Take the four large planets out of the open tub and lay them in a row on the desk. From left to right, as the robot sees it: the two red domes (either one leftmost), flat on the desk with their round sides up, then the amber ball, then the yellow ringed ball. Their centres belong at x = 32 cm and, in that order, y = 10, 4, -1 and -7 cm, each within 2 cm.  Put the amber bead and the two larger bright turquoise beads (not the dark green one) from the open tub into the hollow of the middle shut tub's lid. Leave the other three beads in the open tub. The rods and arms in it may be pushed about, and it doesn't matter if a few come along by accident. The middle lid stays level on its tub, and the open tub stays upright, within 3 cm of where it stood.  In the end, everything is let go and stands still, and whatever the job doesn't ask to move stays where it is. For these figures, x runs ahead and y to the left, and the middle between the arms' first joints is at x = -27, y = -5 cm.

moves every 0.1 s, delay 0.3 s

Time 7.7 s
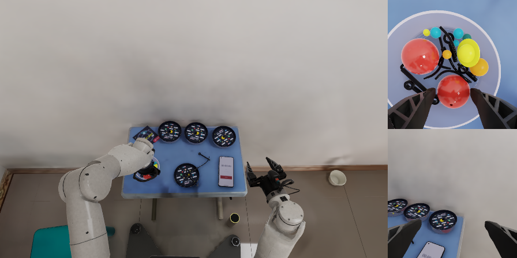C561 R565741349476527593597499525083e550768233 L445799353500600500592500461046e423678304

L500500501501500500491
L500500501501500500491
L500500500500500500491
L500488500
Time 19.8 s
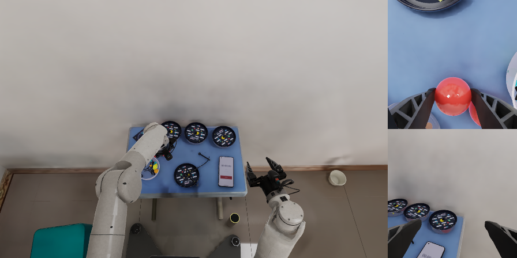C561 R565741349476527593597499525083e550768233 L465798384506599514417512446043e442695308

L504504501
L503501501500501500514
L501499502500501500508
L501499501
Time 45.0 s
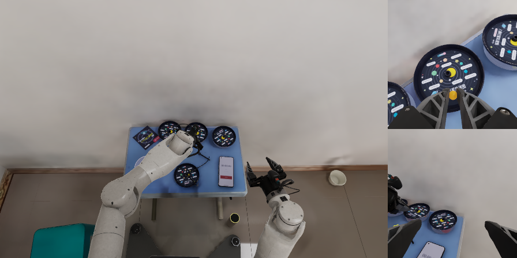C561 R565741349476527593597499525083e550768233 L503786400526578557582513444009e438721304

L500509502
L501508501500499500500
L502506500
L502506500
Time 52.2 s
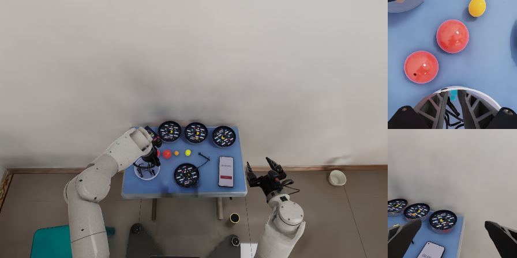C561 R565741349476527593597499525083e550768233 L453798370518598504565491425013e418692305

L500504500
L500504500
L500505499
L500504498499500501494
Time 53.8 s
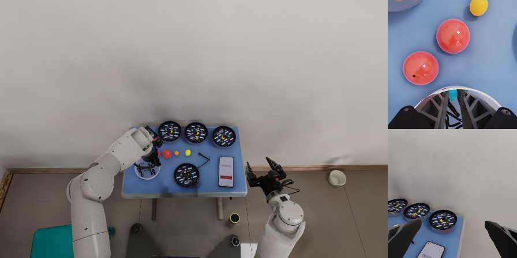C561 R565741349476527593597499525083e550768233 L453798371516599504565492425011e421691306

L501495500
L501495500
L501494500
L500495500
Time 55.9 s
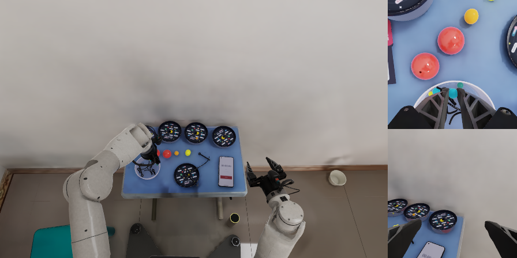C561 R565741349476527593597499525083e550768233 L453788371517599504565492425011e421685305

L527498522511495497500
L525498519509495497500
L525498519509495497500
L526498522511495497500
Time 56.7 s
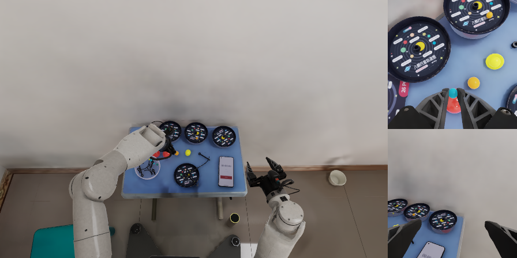C561 R565741349476527593597499525083e550768233 L473785388523591535576505436011e426687306

L523497521510495497500e510517503
L524498523510494497500e513521503
L525498521509495496500
L520505518508495497500
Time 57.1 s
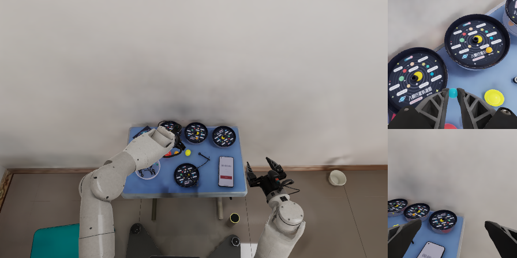C561 R565741349476527593597499525083e550768233 L482783396523585548581510442011e430691307

L515510516507495498500
L513513512505497498500
L509509511505498499500
L505506509503498499500
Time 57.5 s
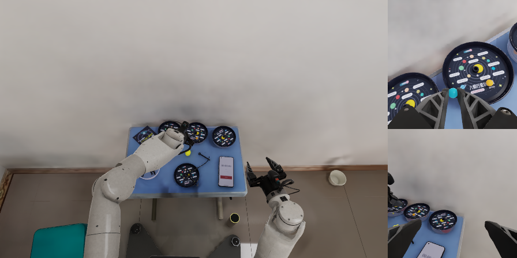C561 R565741349476527593597499525083e550768233 L492785405523576561586514450011e437700308

L503507505
L500507503
L501507502
L501506502501500500500
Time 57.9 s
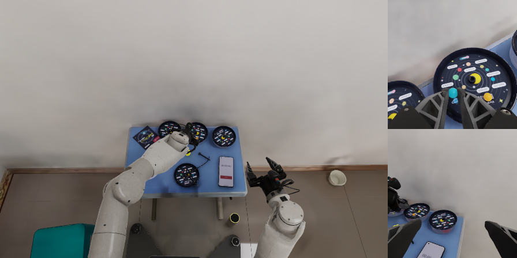C561 R565741349476527593597499525083e550768233 L495788408523573564587514453011e443706307

L500506502
L500506502
L501505501
L500504501
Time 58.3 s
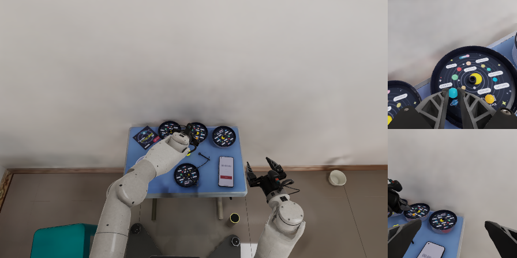C561 R565741349476527593597499525083e550768233 L496791409523573565587514453011e445708307

L500502501501499501514
L500501501501499500508
hold
hold
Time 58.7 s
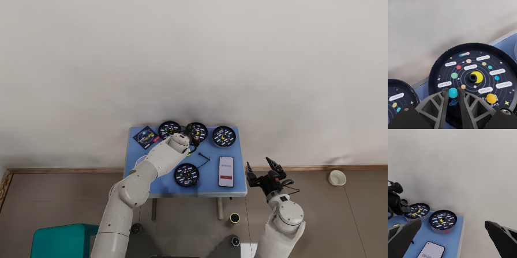C561 R565741349476527593597499525083e550768233 L496792409522572565587515454015e446710306

hold
hold
hold
hold
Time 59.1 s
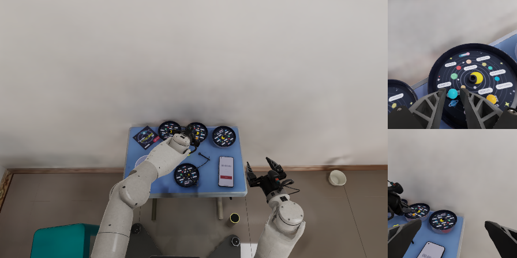C561 R565741349476527593597499525083e550768233 L496793409523572566587515454019e445708307

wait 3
L498487499500501501500
L497474498500502502500
L490470492499509505500
L484477483497515509500
L476490481497516511500
L479499479497517510500
L477504478496516510500
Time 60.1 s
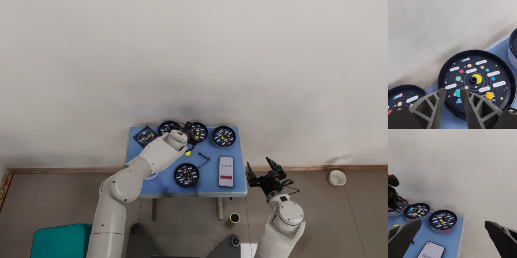C561 R565741349476527593597499525083e550768233 L491782406524575562580520444019e438699308

L476501480497516511500e479486496
L477501480497517511500e480487496
L478502480497516509500
L477501481497516510500
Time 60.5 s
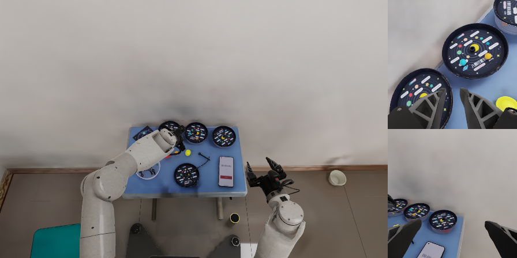C561 R565741349476527593597499525083e550768233 L481782398526581552560529425019e429690307

L475502480497516511500
L476501481497516510500
L476501480497516510500
L475501481498516510500
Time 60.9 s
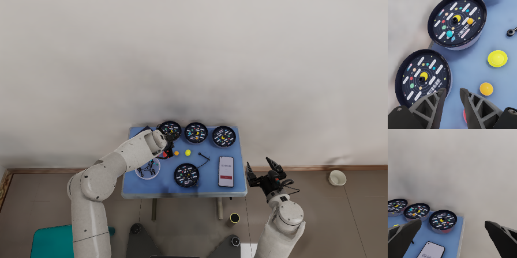C561 R565741349476527593597499525083e550768233 L471783390525587542536532412019e423683305

L476501481497516510500e490490494
L475502480497516511493e490491494
L477501482497515510493
L487501488498509506500
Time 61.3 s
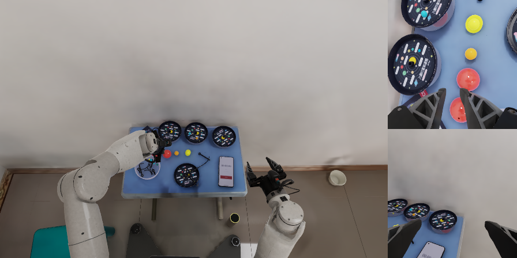C561 R565741349476527593597499525083e550768233 L460784382521592533508531405019e420678303

L488500491499507505500
L486501489499510506500
L486501490498509506500
L490500492498506504500
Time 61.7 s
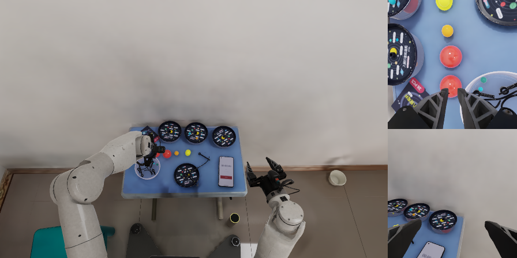C561 R565741349476527593597499525083e550768233 L453784376515595527489529405013e418675301

L494503496499506503500
L496506497499506504500
L496507498500505504500
L498505499500504503500
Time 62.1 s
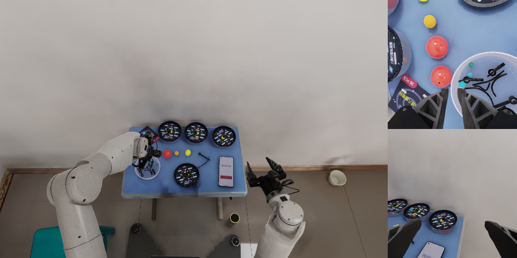C561 R565741349476527593597499525083e550768233 L449785373512596523477526406013e418673300

L497506499499504503500
L498506499499505503500
L497505499500504503500e499504501
L498503499500503502500e498504501
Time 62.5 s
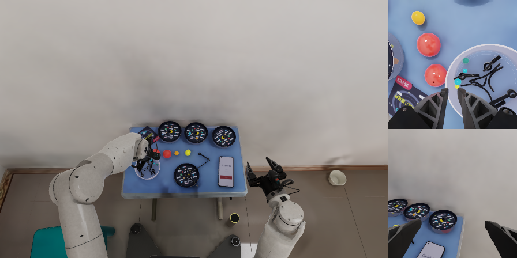C561 R565741349476527593597499525083e550768233 L447788372509597522470523407013e419674301

hold
hold
hold
hold
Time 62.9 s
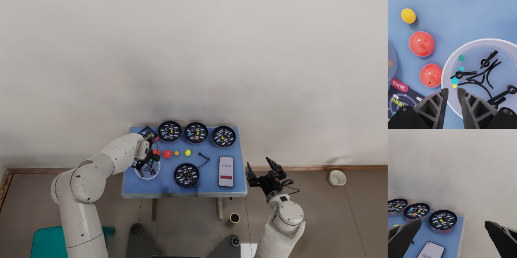C561 R565741349476527593597499525083e550768233 L446789372508597521466522409013e419675302

L500503501
L501505501
L501505501500499500500
L501505501
L501506502
L501506501
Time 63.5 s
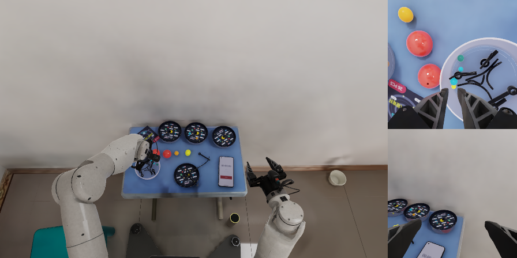C561 R565741349476527593597499525083e550768233 L446791372507598521466522409013e419676302

L502505501500499499500
L502505501
L501505502
L501505501
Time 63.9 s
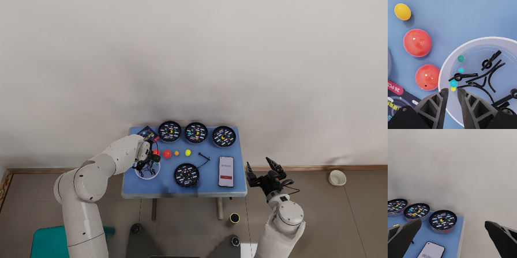C561 R565741349476527593597499525083e550768233 L446793372508598521467522408013e420678303

L502505501
L502505501500499500500
L502505501
L501506501
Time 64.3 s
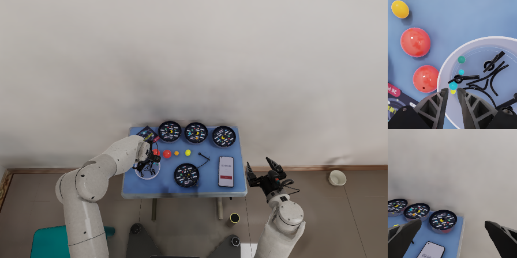C561 R565741349476527593597499525083e550768233 L446795373508598521468522408013e420680303

L501506501
L501505501
L501504501
L501503501
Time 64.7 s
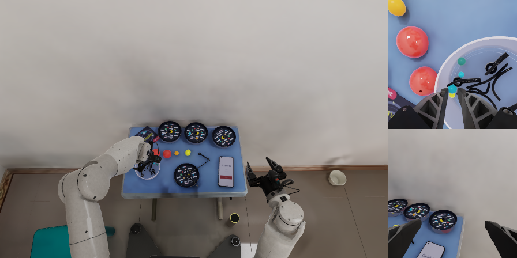C561 R565741349476527593597499525083e550768233 L446798373508598521469522408013e420681304

L502503500
L502503500
L501504499
L501502500500500500495
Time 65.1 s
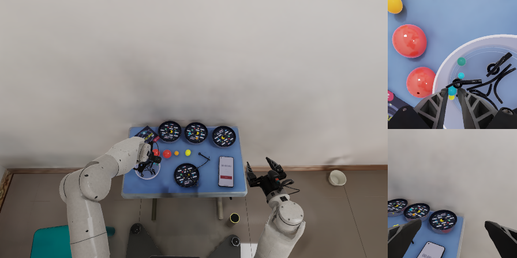C561 R565741349476527593597499525083e550768233 L446799373508597521469522408013e421683304

L501500501500500500495
hold
hold
hold
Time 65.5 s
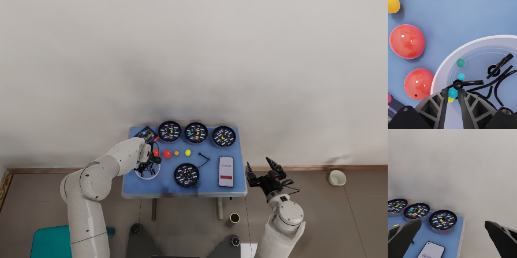C561 R565741349476527593597499525083e550768233 L446800373508598521469522408011e421683304

L501498499500500500504
L500496499
L500494500
L499495500
L499495500e494499498
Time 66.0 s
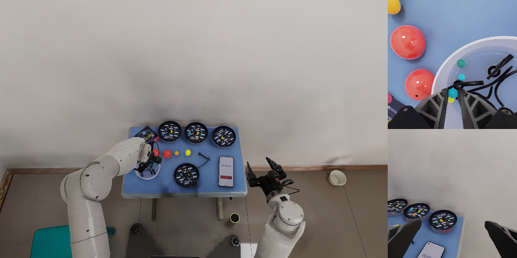C561 R565741349476527593597499525083e550768233 L447799373508598521469522408011e421683304

L499495500e493499498
L499494500
L499496500
L499495501
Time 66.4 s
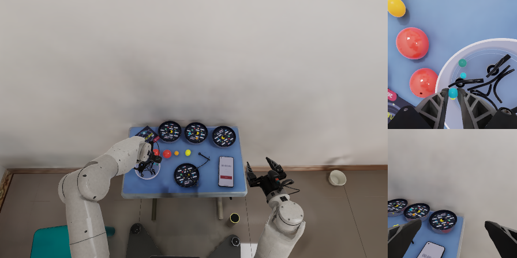C561 R565741349476527593597499525083e550768233 L447797373508597521469522408011e420682304

L499495500
L499493500
L498496500
L498496500
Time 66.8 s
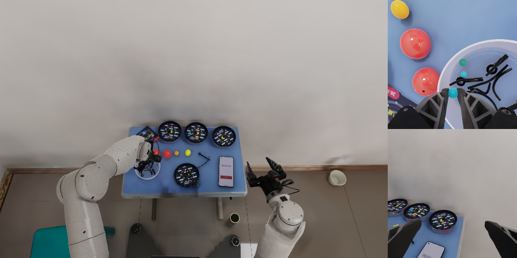C561 R565741349476527593597499525083e550768233 L447795373508597521469522408011e419681303

L499495500
L499493500
L499495500
L499498500
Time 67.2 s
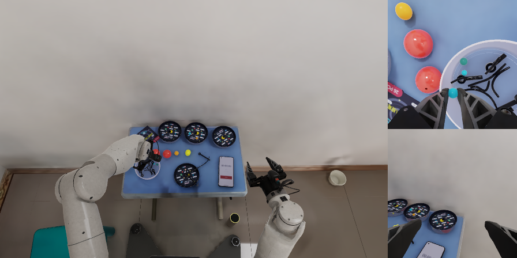C561 R565741349476527593597499525083e550768233 L447793373508598521469522408011e419680303

hold
hold
hold
L499489500
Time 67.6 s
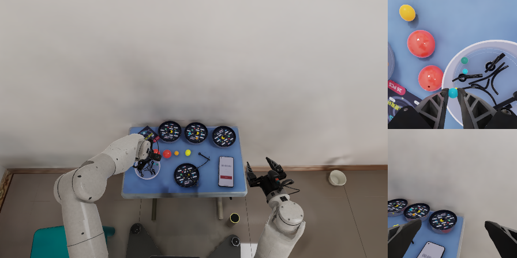C561 R565741349476527593597499525083e550768233 L447792373508598521469522408011e418678302

L499479500
L505485504501497498500
L511496506501494496500
L518499510502489493500
L523497515503485492500
L525498515503484491500
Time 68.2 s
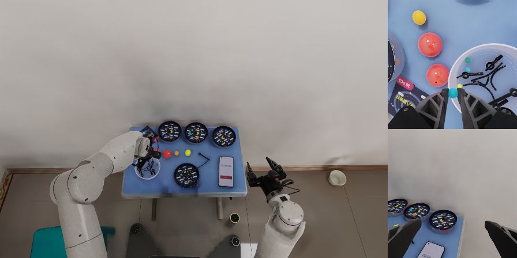C561 R565741349476527593597499525083e550768233 L449787374509597521474523406011e418676302

L526498516503484491500e499516504
L525498515502484491500e499517504
L525498516502484490500
L524498516503484491500
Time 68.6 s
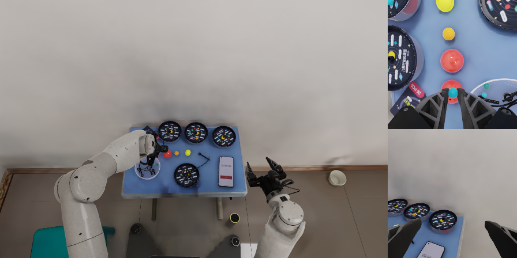C561 R565741349476527593597499525083e550768233 L459786380516595528499529404011e419680303

L525498515503484491500
L526498515502485491500
L525498515502484491500
L525497516503484491500
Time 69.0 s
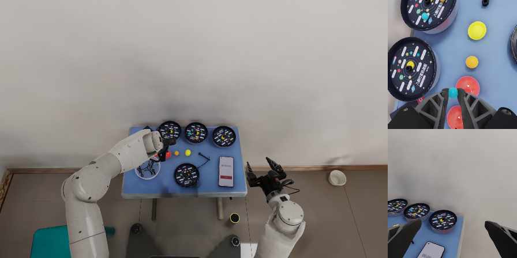C561 R565741349476527593597499525083e550768233 L470785386521591536527530409011e420687305

L525498515503484491500
L526498515503484491500e509524503
L525499515502484491500e511525503
L525499514502484490500
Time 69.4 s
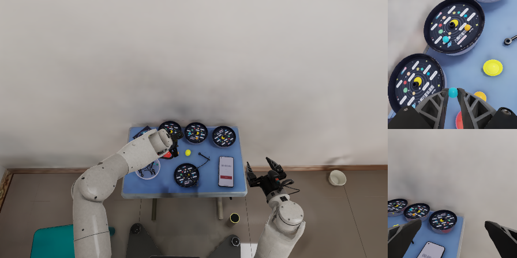C561 R565741349476527593597499525083e550768233 L479783392524587544549528418011e423693306

L525498515503484490500
L522506513502486492500
L517513510501489494500
L511513508501492495500
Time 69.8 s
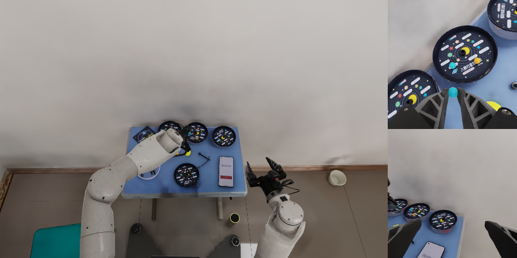C561 R565741349476527593597499525083e550768233 L491782399524581554574521436011e430702307

L508509508501493496500
L505509505501496498500
L503509503
L500509502
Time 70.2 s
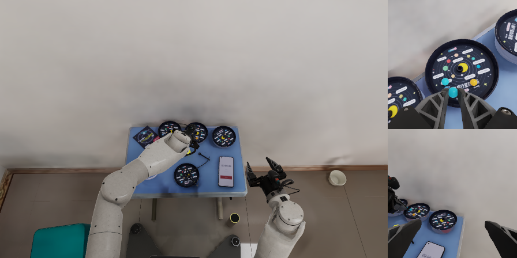C561 R565741349476527593597499525083e550768233 L497787402523578558583516446011e437709307

L501507501
L501507501500499500500
L501506501
L502506501
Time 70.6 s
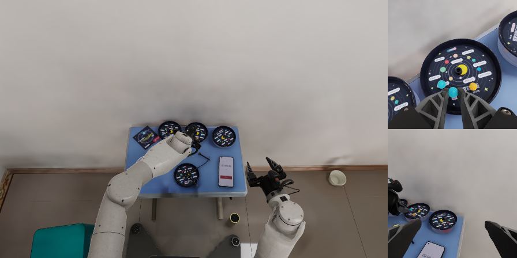C561 R565741349476527593597499525083e550768233 L498790403523578558583515447011e440711307

L501506501
L500504501500499500514
L500501501500499500508
hold
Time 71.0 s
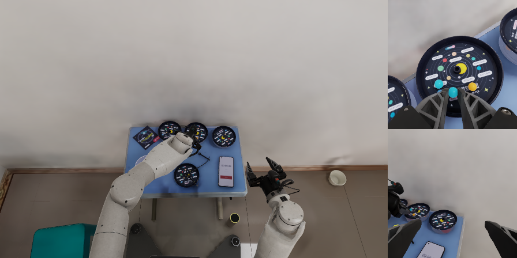C561 R565741349476527593597499525083e550768233 L499792403522578558584515448011e442713306

hold
hold
hold
hold
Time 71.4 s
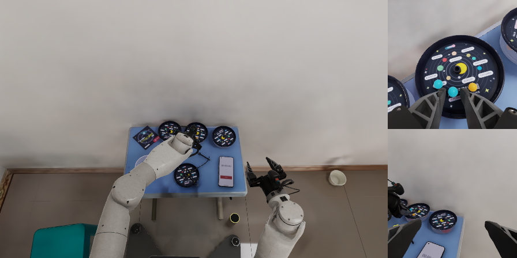C561 R565741349476527593597499525083e550768233 L499792403522578559584515448020e443713306

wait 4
L499489499
L499478499
L493466494
L488462487499502501500
L478466481495504502540
L473472476492504502540
